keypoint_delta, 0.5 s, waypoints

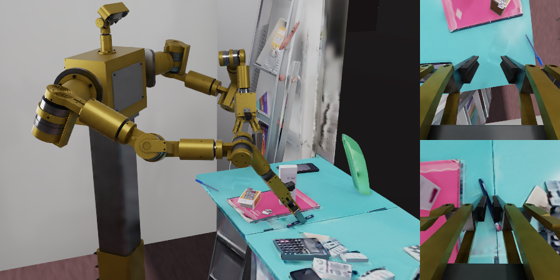R 310 841 1525, 56 81 17, 30 0 -95, 12. L 154 731 1903, 6 94 -34, -98 0 -18, 46. Camera 860, 0 34 94, 100 0 0

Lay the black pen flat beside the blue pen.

R498480499502500494498500509 L500500500495500499504500500
